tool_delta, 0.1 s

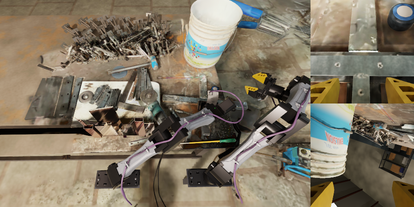R 478 624 462, -68 27 68, -61 31 -73, 61. L 293 785 430, 5 66 75, 100 2 -9, 47. Camera 810, 0 88 48, 100 0 0

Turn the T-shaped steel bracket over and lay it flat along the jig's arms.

R500500500500500500501 L506496485499496502501
